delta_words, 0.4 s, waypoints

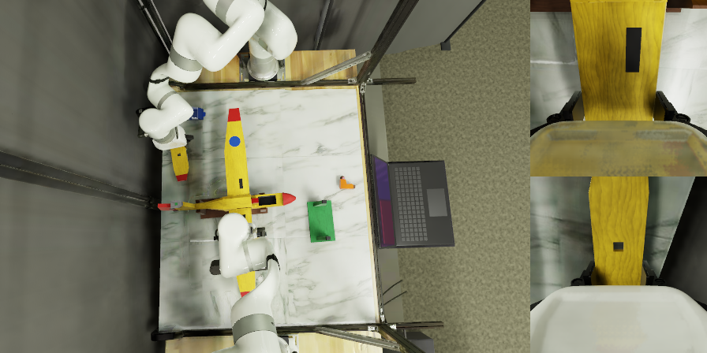R -327 1249 338, 1 100 1, -98 1 -20, 56. L -74 1154 -6, 1 100 -9, 100 -1 9, 76. Camera 1284, 0 98 17, 100 0 0

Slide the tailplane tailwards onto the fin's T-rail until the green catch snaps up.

R left 1 up 76 near 20 tipnear 1 close 41 L right 0 close 41
